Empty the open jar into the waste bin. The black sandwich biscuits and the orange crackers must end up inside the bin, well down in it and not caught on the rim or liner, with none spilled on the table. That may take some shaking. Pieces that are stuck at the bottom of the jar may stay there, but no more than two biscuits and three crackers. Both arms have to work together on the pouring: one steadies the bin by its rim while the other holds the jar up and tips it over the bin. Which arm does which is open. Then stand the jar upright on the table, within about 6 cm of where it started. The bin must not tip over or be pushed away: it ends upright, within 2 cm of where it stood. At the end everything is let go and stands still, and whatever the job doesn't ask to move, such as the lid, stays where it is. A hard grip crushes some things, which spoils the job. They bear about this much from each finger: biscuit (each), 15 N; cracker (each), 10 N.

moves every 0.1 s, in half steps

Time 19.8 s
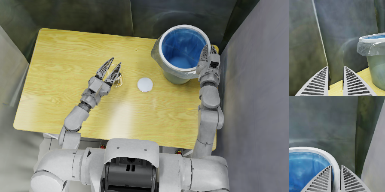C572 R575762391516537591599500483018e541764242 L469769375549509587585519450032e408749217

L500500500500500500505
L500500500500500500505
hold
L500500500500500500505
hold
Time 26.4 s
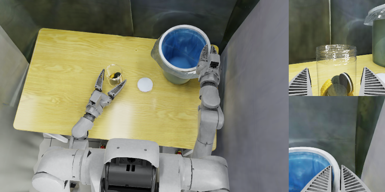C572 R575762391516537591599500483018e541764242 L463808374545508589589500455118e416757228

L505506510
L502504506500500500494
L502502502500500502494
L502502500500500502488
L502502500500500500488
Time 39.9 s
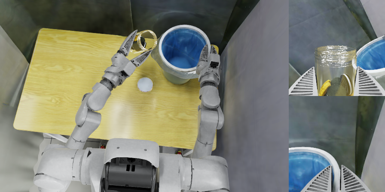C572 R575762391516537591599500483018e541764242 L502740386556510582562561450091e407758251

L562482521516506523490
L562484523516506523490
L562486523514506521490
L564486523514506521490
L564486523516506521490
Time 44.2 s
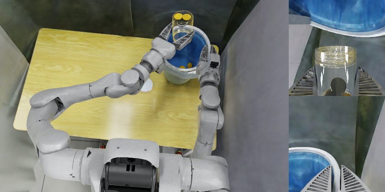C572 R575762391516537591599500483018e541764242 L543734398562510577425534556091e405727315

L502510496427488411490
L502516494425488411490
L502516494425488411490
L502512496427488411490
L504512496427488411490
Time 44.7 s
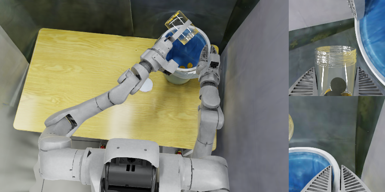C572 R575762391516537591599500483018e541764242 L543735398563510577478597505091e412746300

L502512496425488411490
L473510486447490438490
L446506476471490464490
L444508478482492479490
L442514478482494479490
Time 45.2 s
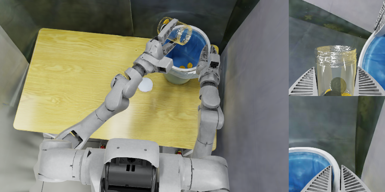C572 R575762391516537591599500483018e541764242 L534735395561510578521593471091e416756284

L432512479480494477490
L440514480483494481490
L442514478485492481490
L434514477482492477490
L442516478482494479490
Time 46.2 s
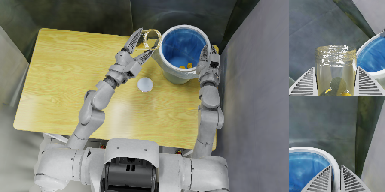C572 R575762391516537591599500483018e541764242 L503738386556510582556569453091e407758252

L444520478484494479490
L446524478484494479490
L440526478484492475490
L444528478486494477490
L446534478486494479490
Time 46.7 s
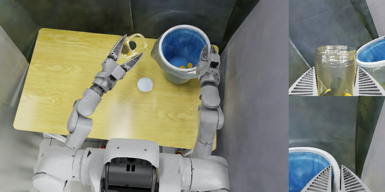C572 R575762391516537591599500483018e541764242 L489743381554509584570551449090e407756235

L442542480484494477490
L445546482484494477490
L451554482486494479490
L455562483487494481490
L455568483487494481490
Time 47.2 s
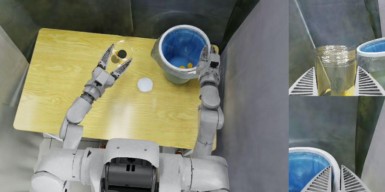C572 R575762391516537591599500483018e541764242 L476754378551509585580531449090e409752222

L469548488491496487490
L475552490493496488490
L473562492493494486490
L467576490491494485490
L475552494493496488490
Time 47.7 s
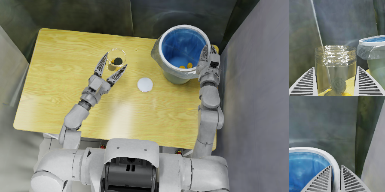C572 R575762391516537591599500483018e541764242 L469767376549508587585519450090e411751218

L481554493493496490490
L483566493495496490490
L479578494493494488490
L486552497495496490490
L490550499497496492490
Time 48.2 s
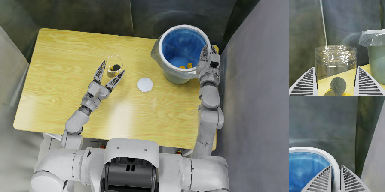C572 R575762391516537591599500483018e541764242 L466782374547508588587510452090e413752218

L490562497497496492490
L490576497495496490490
L492552501497498492490
L496544500498498494490
L498542500500496494490
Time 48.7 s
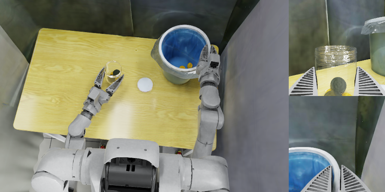C572 R575762391516537591599500483018e541764242 L464796374546508588588504454090e415754222

L498544500498496494490
L496534500
L496528500500498496490
L498522500
L498518502
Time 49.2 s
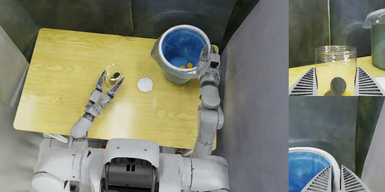C572 R575762391516537591599500483018e541764242 L464804373545508589589502455090e417756225

L498514502500498496490
L500512500
L502512500
L500512500
L500512500
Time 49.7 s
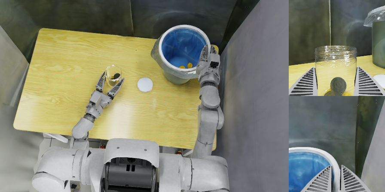C572 R575762391516537591599500483018e541764242 L463807374544507589590501455090e417757227

L500508500
hold
hold
hold
R500500500500500500540 L502502498498500500531
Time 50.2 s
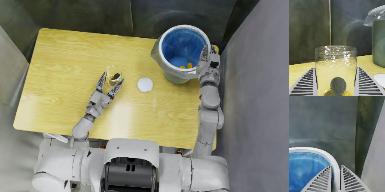C572 R575762391516537591599500483025e541764242 L463808374544507589590501456095e417757227

R500500500500500500540 L500502498498500500531
R500500500500500500530 L500502498500500500521
R500500500500500500509 L500504498
hold
hold
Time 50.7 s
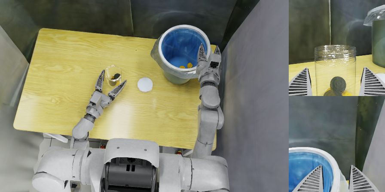C572 R575762391516537591599500483061e541764241 L463808373544507589590500456119e417756226

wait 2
R499468492510500499500 L486470471498500500500
R499434482522500496500 L469440440494500502500
R496420472526500496500 L462426427490500505500
R493426466524500496500 L471424428488502505500
R493428460522500496500 L475416440488502505500
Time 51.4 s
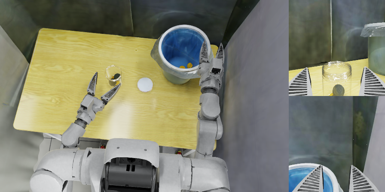C572 R575746386517520597598500482061e540762230 L457790362544512589590500456119e413746209

R491430457522498496500 L480412445486502507500
R492460473512498497500 L490448467492500505500
R497490488 L497488484
L498506496
L498504498
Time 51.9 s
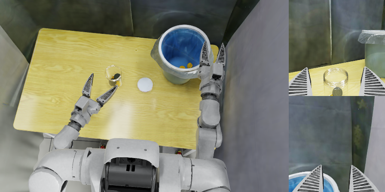C572 R573739381516512598599500483061e539760222 L455781356544517588589500455119e410737200

hold
hold
hold
hold
hold
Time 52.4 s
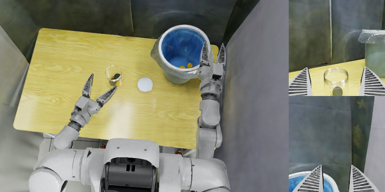C572 R573739381517512598599500483061e539760222 L455781356544517588589500455119e410737200

hold
hold
hold
hold
hold
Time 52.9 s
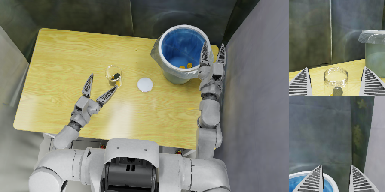C572 R573739381517512598599500483061e539760222 L455781356544517588589500455119e410737200

done
